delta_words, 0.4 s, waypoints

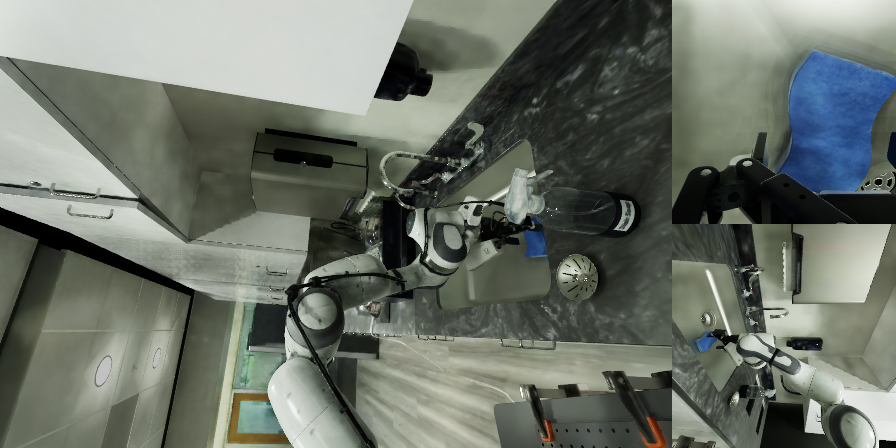R -620 664 534, 2 100 -2, -98 2 18, 88. Camera 555, -77 14 62, 18 98 0

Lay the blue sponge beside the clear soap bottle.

R left 2 down 25 away 6 tipaway 1 ccw 1 tipleft 1
